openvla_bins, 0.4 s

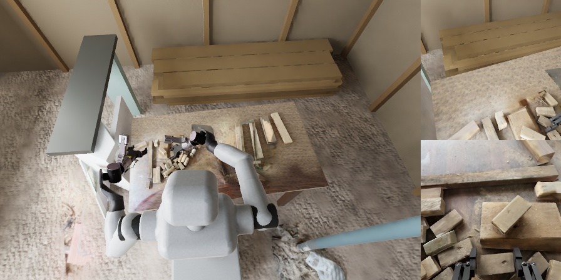R -242 86 1382, -69 38 61, -4 -87 49, 46. L -405 50 1247, 17 -42 89, 98 18 -10, 71. Camera 1279, -1 -49 -87

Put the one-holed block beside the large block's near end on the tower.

105 103 98 130 157 179 149 128 128 128 128 128 128 255
